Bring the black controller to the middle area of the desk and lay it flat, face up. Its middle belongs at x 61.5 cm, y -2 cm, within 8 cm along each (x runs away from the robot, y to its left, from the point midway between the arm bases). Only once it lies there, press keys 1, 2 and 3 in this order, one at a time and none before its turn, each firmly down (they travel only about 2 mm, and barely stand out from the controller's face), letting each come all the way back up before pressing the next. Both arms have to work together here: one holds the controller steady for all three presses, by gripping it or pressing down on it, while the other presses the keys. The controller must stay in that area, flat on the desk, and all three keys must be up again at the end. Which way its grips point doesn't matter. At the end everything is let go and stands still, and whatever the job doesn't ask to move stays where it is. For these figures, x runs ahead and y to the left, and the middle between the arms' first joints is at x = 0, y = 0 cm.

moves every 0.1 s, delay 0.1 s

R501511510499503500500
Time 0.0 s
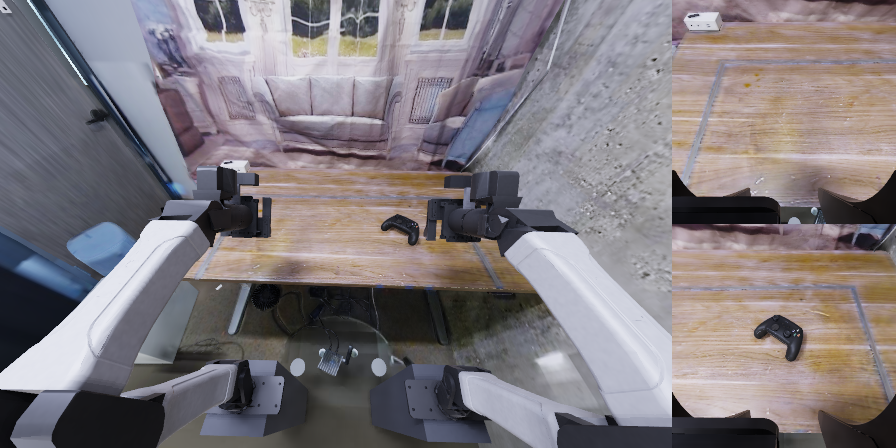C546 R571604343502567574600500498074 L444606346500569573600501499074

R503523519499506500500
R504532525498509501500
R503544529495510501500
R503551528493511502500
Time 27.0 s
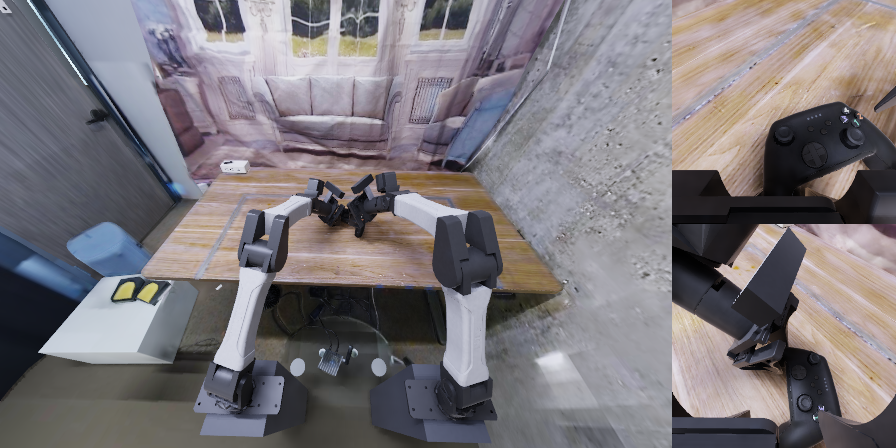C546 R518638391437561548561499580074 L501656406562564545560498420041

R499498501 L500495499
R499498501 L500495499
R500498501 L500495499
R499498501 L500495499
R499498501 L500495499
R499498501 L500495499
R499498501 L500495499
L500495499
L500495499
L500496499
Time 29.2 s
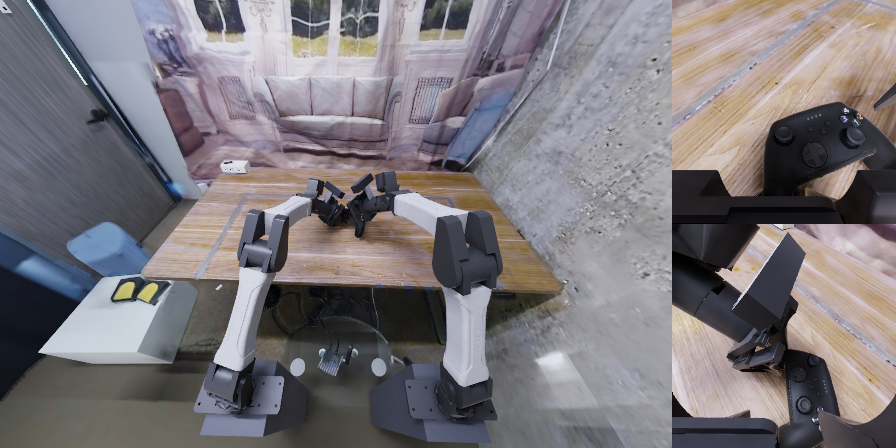C546 R518638392437560549561499580074 L501656406562564545560498420041

R501512495497500499500 L500496500
R501513494496500499500 L500496500
R501515494496500499500 L500496500
R501516494496500499500 L500496500
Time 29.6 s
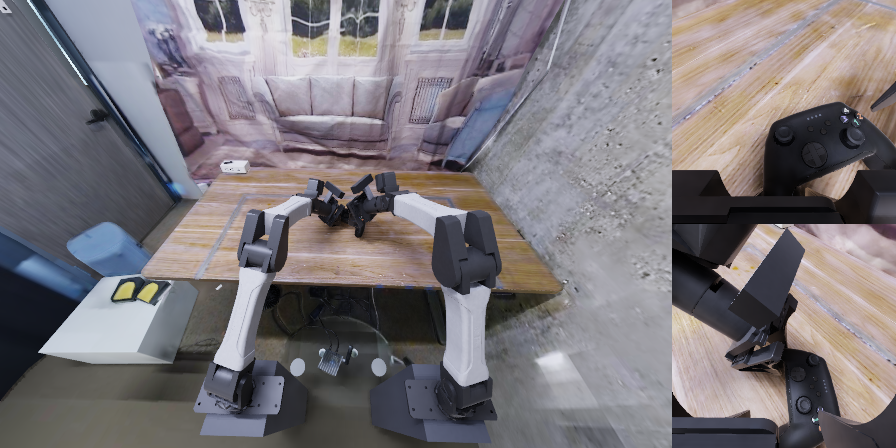C546 R518639392437561549561499579074 L501656406562564545560498420041

R501516494496500499500 L500496500
R501517493495500499500 L501496500
R501517493495500499500 L501496501
R501516494495500499500 L501497501
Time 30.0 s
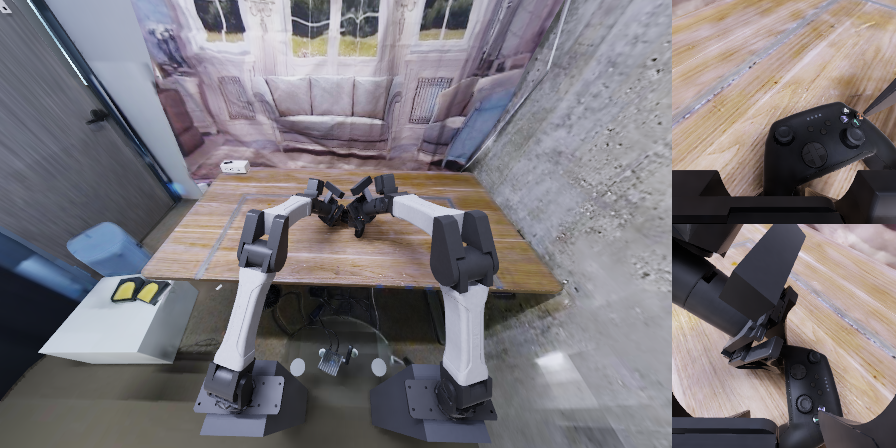C546 R518642392437562547561500579074 L501656405562564545560498420041

R501516494496500499500 L501497501
R501515493496500499500 L501497501
R501514493496500499500 L501497501
R501515493496500499500 L501497501
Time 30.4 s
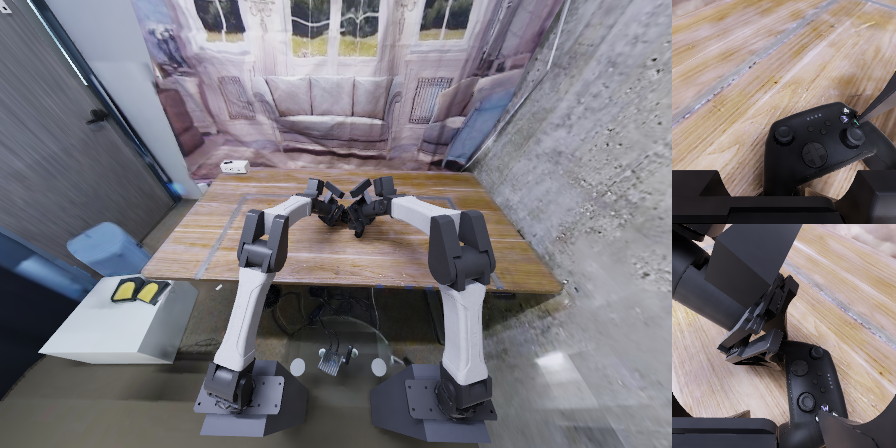C546 R518644391438563546561501579074 L501656405562564545560498420041

R502517493495500499500 L501497501
R502518493495500499500 L501497501
R502518493495500499500 L501497501
R502519492495500499500 L500497501
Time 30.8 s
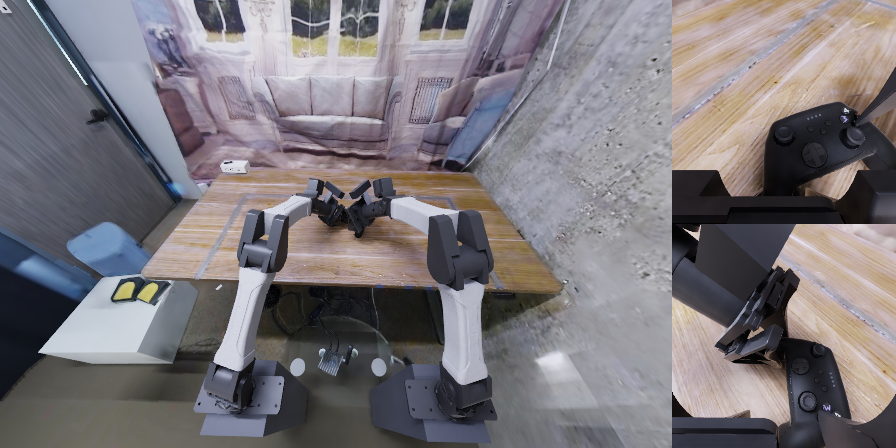C546 R518646391438564546561502579074 L501656405562564545560498420041

R502521492494500499500 L500497502
R502524491493500499500 L501497501
R503527490492500498500 L501497501
R503528489492500498500 L501497501
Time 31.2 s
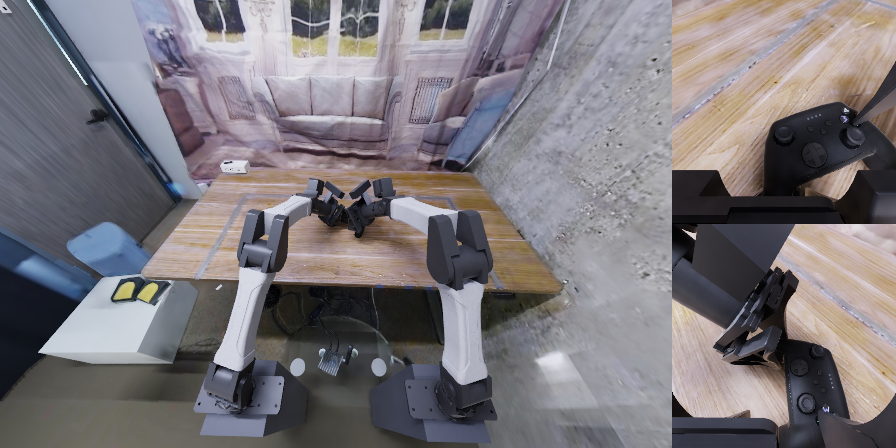C546 R518646392438563546561501579074 L501656405562565545560498420041

R500500500500500500500 L501497501
R500500500 L501497501
L501497501
L501497501
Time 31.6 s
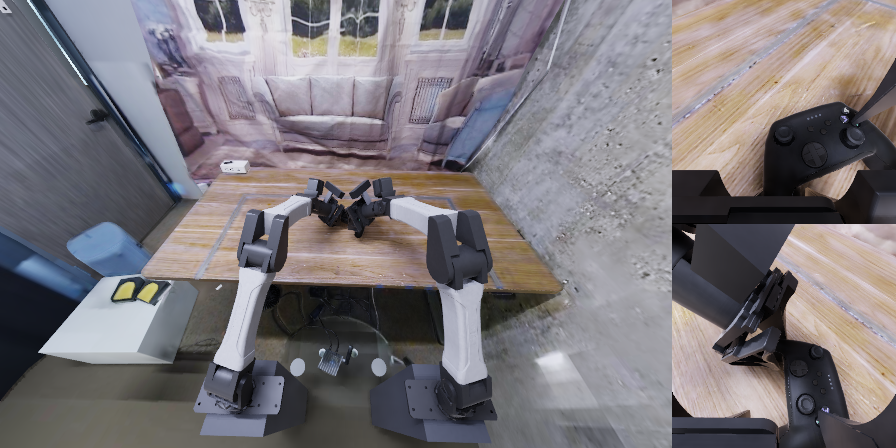C546 R518646392438563547561501580074 L501656405562565545560498420041

R500502499 L501497501
R501503498 L501497501
R501503498 L501497501
R501488499502500500500 L501498501
R500472499505500501500 L501499501
R500462499507500502500 L501500501
R500447500510500502500
R500433500513500503500
R500427500514500503500
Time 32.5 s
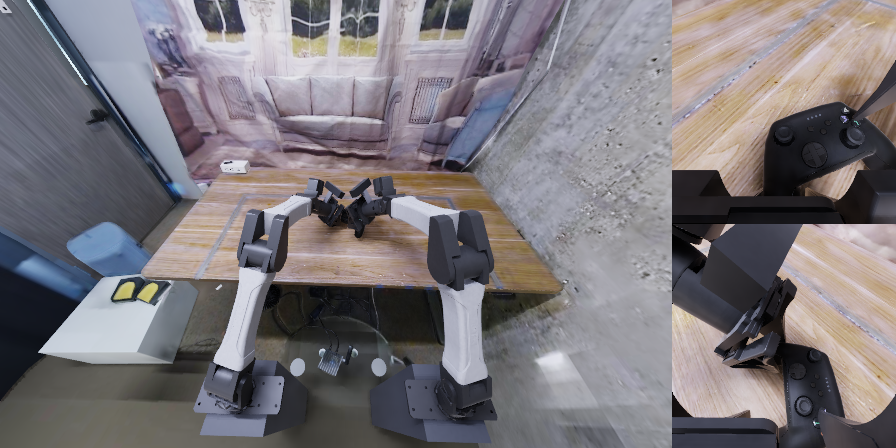C546 R518641393437561549561499579074 L501656405562565545560498420041

R504449492508500503500
R509476485500500502500
R512500479493500501500
R515513475489499501500
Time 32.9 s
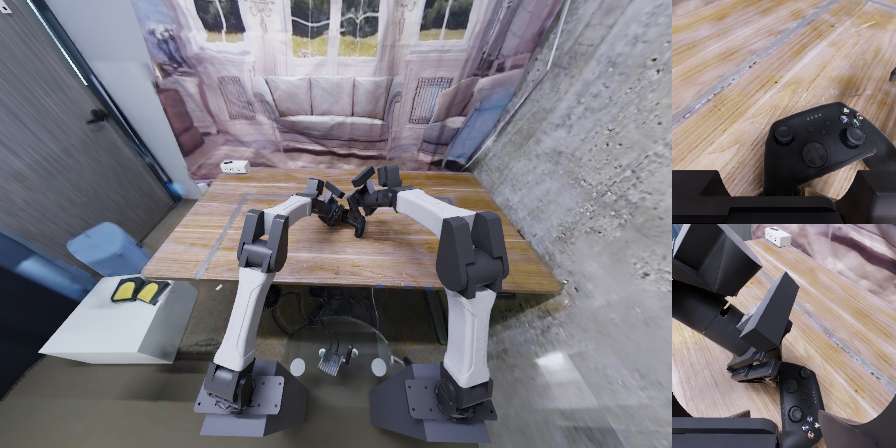C546 R518631393436556553561494579074 L501656405562565545560498420041

R513516472488499501500
R509513480491499501500
R504509487494498501500
R499507491496498501500
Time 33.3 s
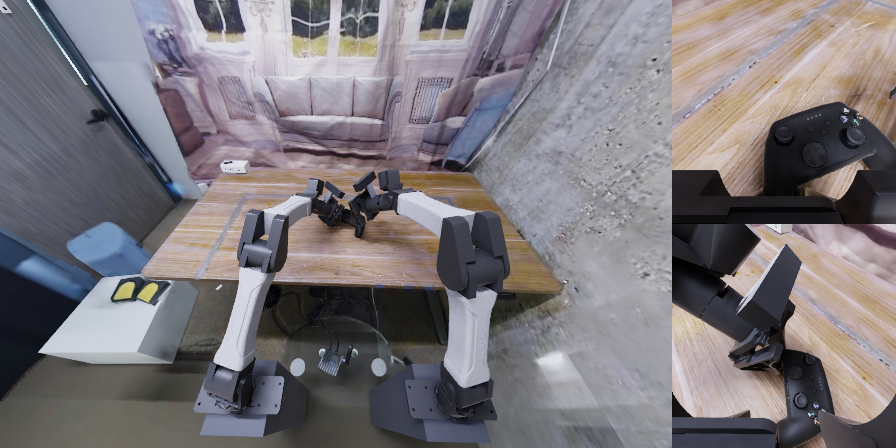C546 R520635391437560550561498579074 L501656405562565545560498420041

R498508494497498500500
R500508494497498500500
R499509497497498500500
R498509498
R497508500499498500500
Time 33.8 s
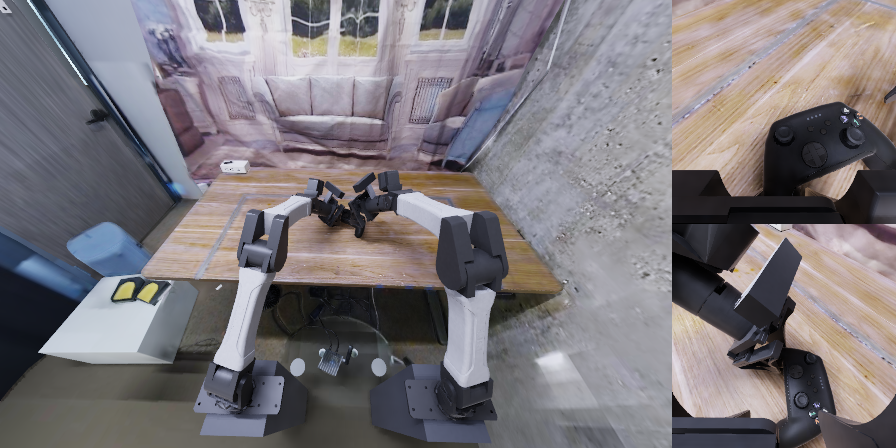C546 R520637391437560549561499579074 L501656405562564545560497420041

R496506501
R496503500
R496500500
R497498500
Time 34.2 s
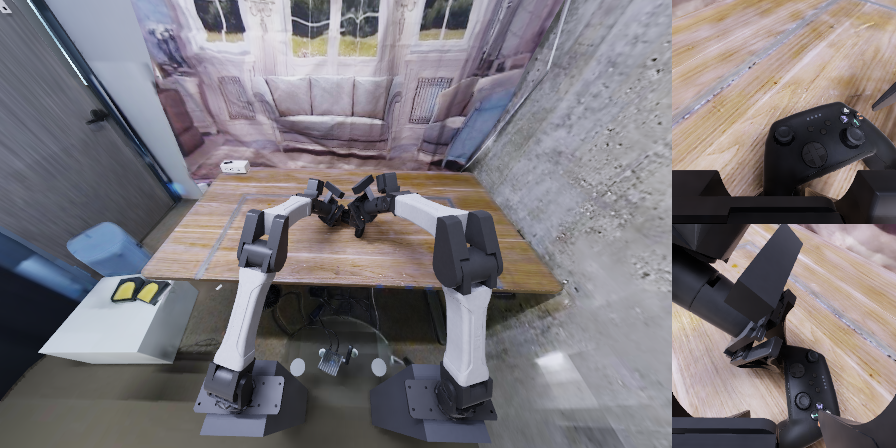C546 R519639391437561548561500579074 L501656405562564545560498420041

R498497500
R499498500
R499498500
R499498500
R499498499
R498498499
R499499499
hold
R499499499
R499499499
R499499499
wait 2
R499499499
R499499499
R499499499
R499499499
R499499499
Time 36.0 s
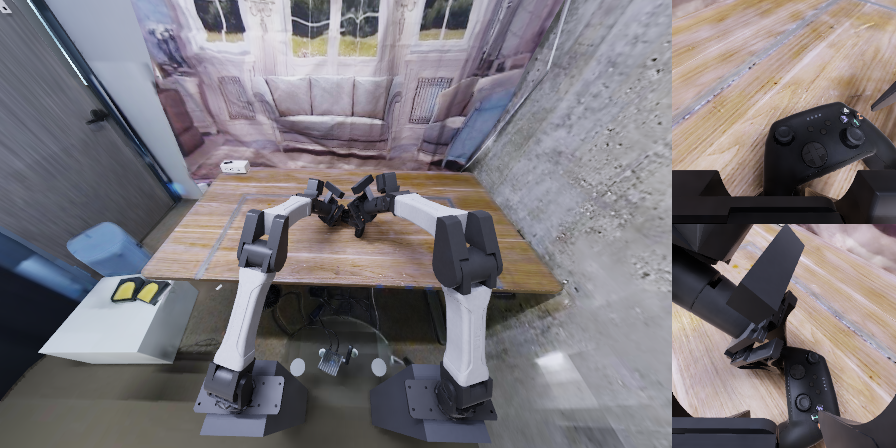C546 R519639391437561548561499580074 L501656405562564545560498420041

R499499499
R499499499
R499499499
R499499499
R499499499 L500502501
L500505501
L500504500
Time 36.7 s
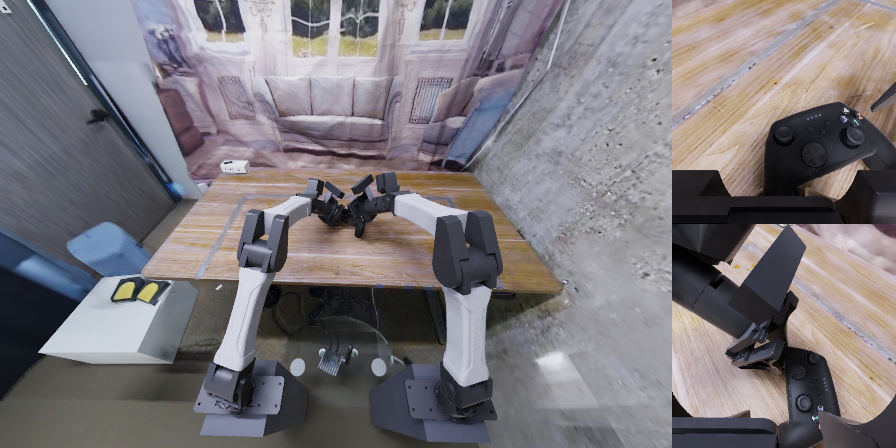C546 R519639391437561548560499580074 L501655405562564545560498420041

L500504500
L499505499
L499504499
L499504499
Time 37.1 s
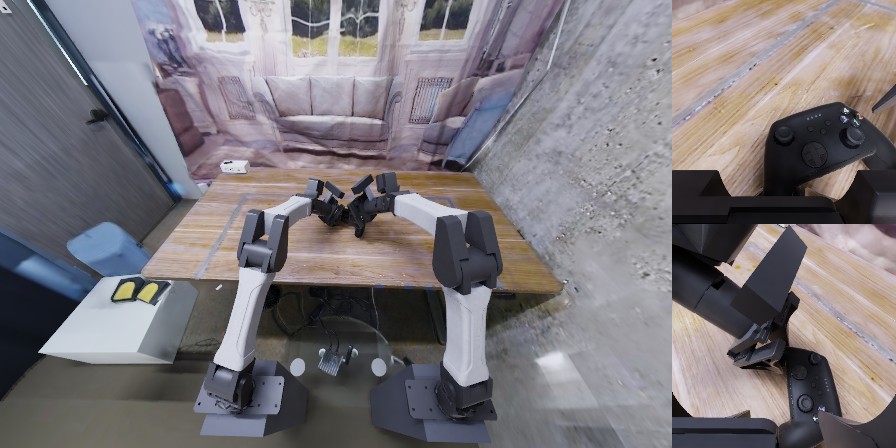C546 R518639391436561548560499580074 L501656406562564545560498420041

L499504500
L499504499
L499504499
L499504499
L499504500
L499504499
L499504499
L499504499
L499504499
L499504499
L499504499
L499504499
L499504499
L499504499
L499504499
L499503499
L500503499
L500503499
L500503499
L499503499
R500503499 L499503499
R500506498499500499500 L499503499
R500508496498500499500 L500503499
R501511495497500499500 L500503499
R501512495496500499500 L499503499
R501515495496500499500 L499503499
R501518495495500499500 L499503499
R501520494495500499500 L500503499
R501523494494500498500 L500503499
R501524494494500498500 L500503499
R501524494494500498500 L499503499
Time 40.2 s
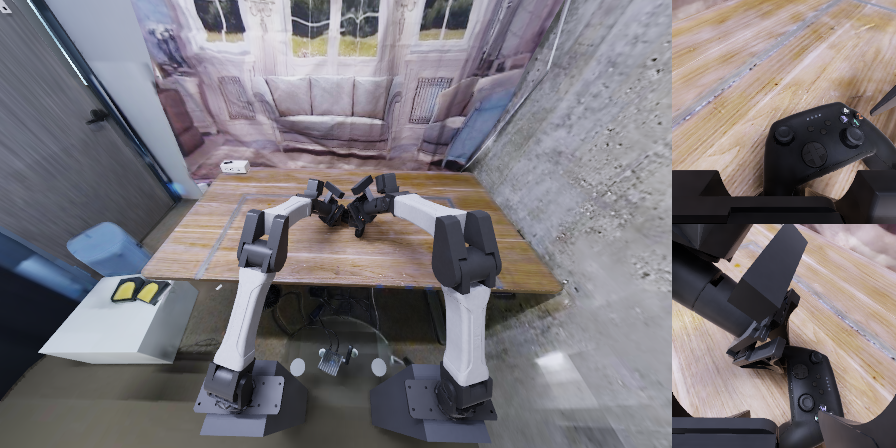C546 R518641391437562547560501580074 L502656406563563545560498420041

R501523494494500498500 L499503499
R501523494494500498500 L499503499
R501522494494500499500 L499503499
R501522494494500499500 L499503499
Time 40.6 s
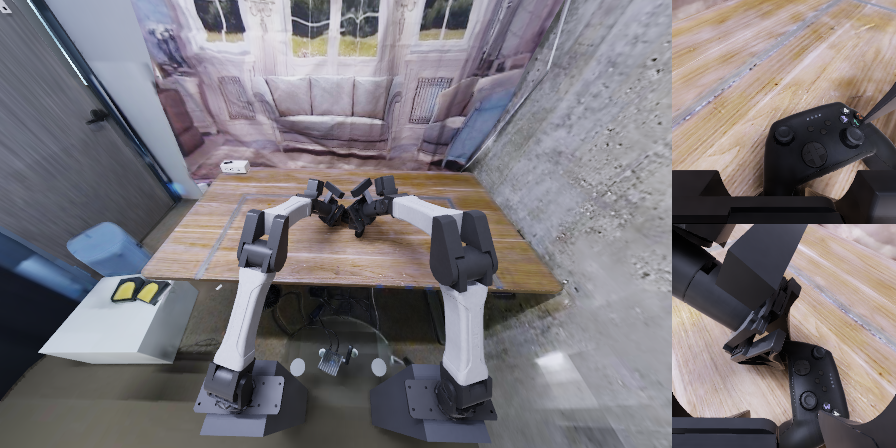C546 R519644391437563545560502580074 L502656406563563545560498420041

R501522493495500499500 L500503499
R501521493495500499500 L500503499
R501522493495500498500 L499503499
R501525493494500498500 L499503499
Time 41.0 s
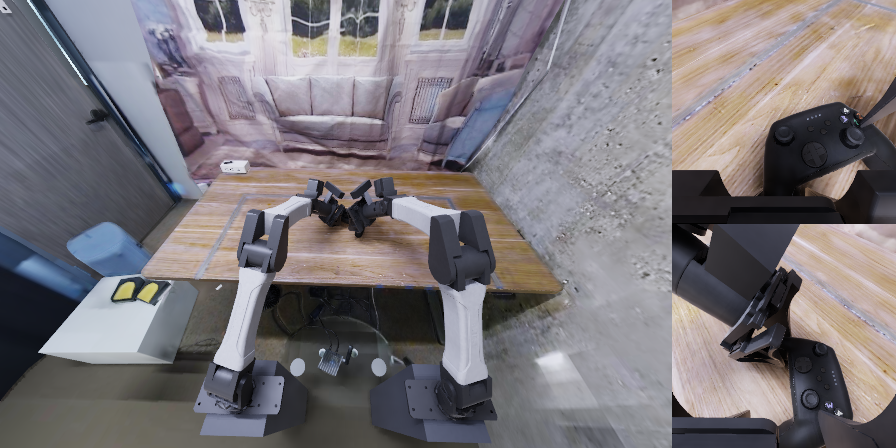C546 R519645391437563545560503580074 L502656406563563545560498420041

R501526493494500498500 L499503499
R501527492493500498500 L500503499
R500500500500500500500 L499503499
L499503499
L499503499
L500503499
R500486500503500501500 L500504499
R500471501506500501500 L500505499
R500466501507500502500 L499505499
R500451501510500502500 L499505499
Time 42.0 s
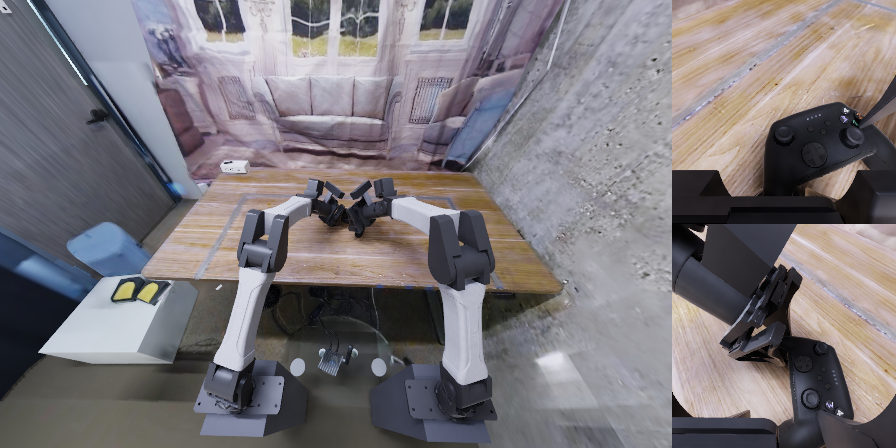C546 R519645391437563545560502580074 L502656406563563545560498420041

R500441501512500503500 L499505499
R500443501511500503500 L500505499
R509466495504501502500 L500505499
R517489490497501502500 L500505499
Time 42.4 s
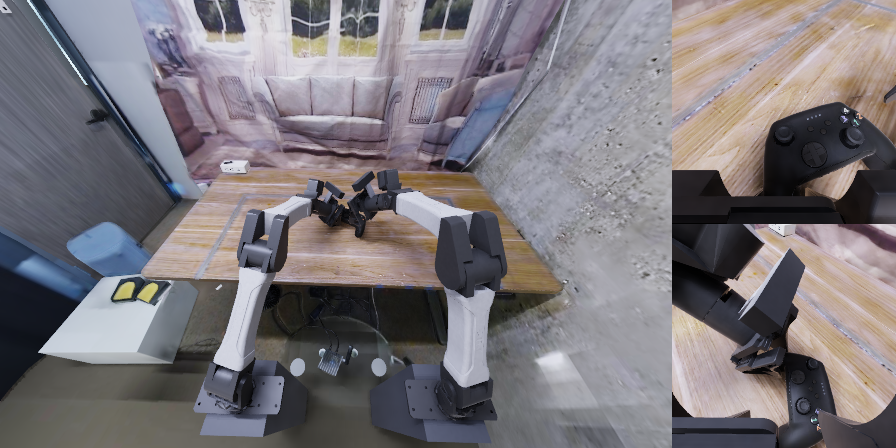C546 R518632391436558550560496580074 L502656406563563545560498420041

R521504486492501502500 L499505499
R523509483490502502500 L499505499
R515511488493501500500 L499505499
R504512492495500499500 L499505499
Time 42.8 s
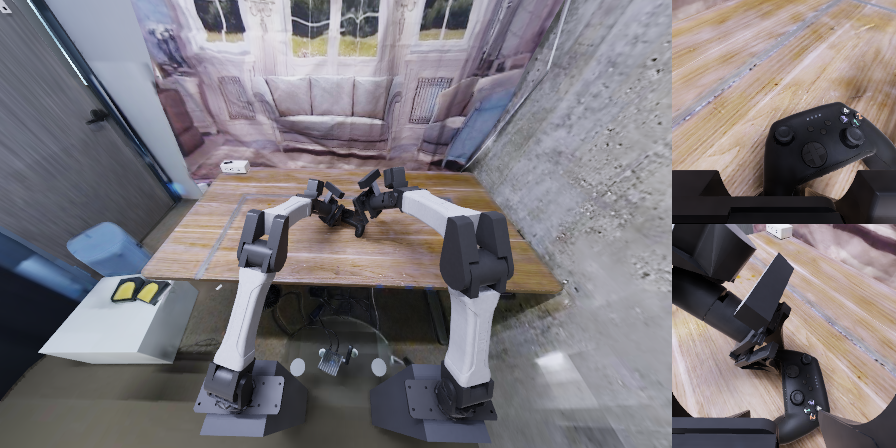C546 R524633391436559549561501579074 L502656406563563545560498420041

R497511495498499498500 L500505499
R495512497 L499505499
R496512498 L499505499
R495514500499499498500 L499505499
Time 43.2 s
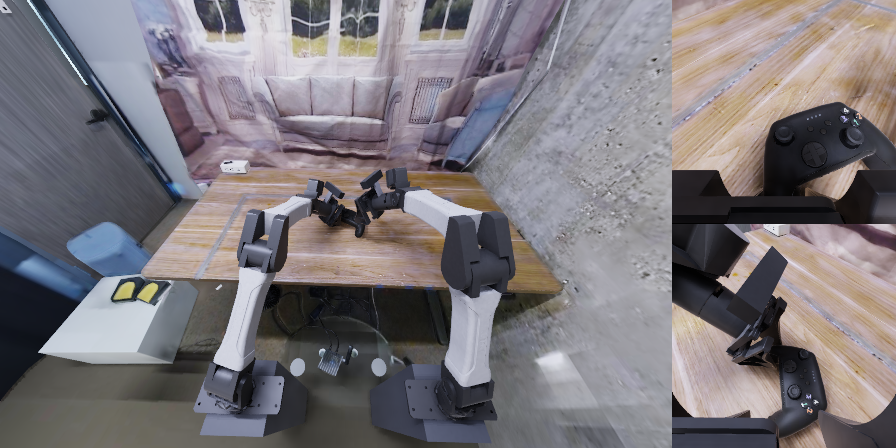C546 R524634391436559549561501579074 L502656406563563546560498420041

R495515502 L500505499
R494516504500499497500 L499505499
R494515506501499497500 L499505499
R495510507502499497500 L499505499
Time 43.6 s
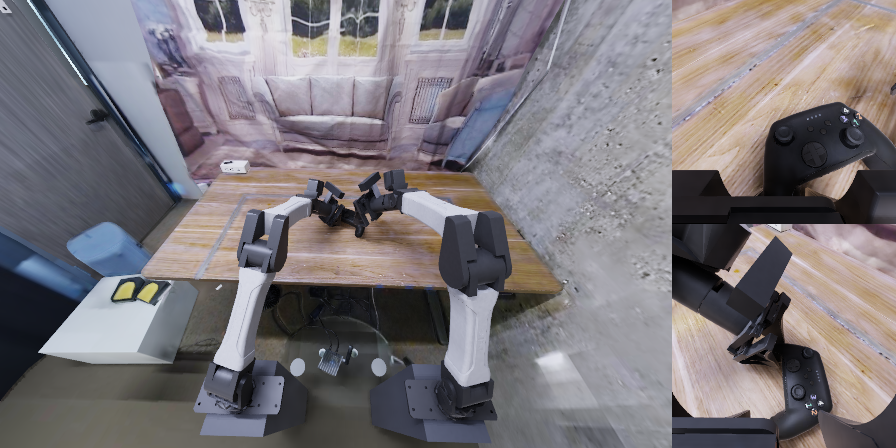C546 R522637390436560547560502580074 L502656406563563546560498420041

R498505507503500497500 L500505499
R499502508503500498500 L500505499
R500501507503501498500 L499505499
R500501507503501498500 L499505499
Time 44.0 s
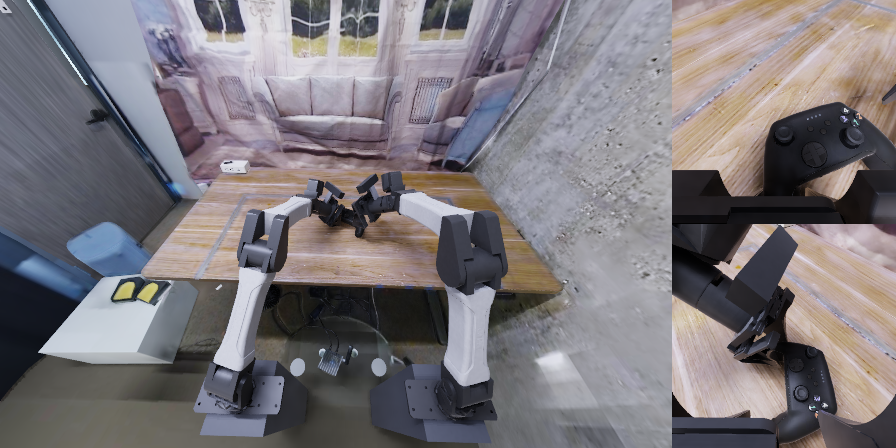C546 R522638391435560547559501580074 L502656406563563546560498420041

R500502506502501498500 L499505499
R500503506 L499505499
R500503506 L499505499
R500503505 L499505499
R500504505 L500505499
R500504505 L499504499
R500504505 L499505499
R500504505 L499505499
R500504505 L500505499
R500503505 L499504499
R500502504 L499504499
